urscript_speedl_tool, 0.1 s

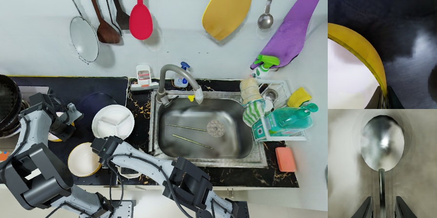R -98 775 120, 22 98 4, -3 -4 100, 23. L -411 762 241, -12 99 5, 85 13 -51, 6. Camera 1003, 1 90 43, 100 -1 0

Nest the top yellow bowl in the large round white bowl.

speedl(in_tool([0.000, 0.000, 0.000, 0.00, 0.00, 0.00]), a=5) # right
rq_move(193) # right
speedl(in_tool([0.009, -0.032, -0.083, 0.09, 0.03, 0.00]), a=5) # left
rq_move(255) # left
